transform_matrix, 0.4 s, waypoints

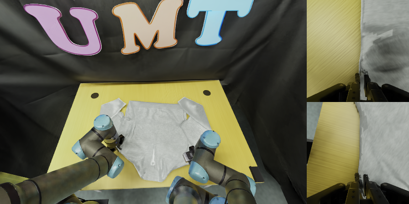R 243 -264 33, -1 1 -100, 96 28 0, 9. L 333 176 30, -2 -4 -100, 74 -67 1, 9. Camera 15 -21 901, 61 -3 -79, -4 -100 1
right matrix: -0.277 0.961 -0.006 0.243 0.961 0.277 0.015 -0.264 0.016 -0.002 -1.000 0.033; gripper: 0.009
left matrix: 0.667 0.745 -0.018 0.333 0.744 -0.667 -0.037 0.176 -0.040 0.011 -0.999 0.030; gripper: 0.009

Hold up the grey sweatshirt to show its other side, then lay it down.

right matrix: -0.277 0.961 -0.006 0.243 0.961 0.277 0.004 -0.266 0.006 -0.004 -1.000 0.033; gripper: 0.043
left matrix: 0.667 0.745 -0.019 0.332 0.744 -0.667 -0.029 0.179 -0.034 0.006 -0.999 0.028; gripper: 0.044
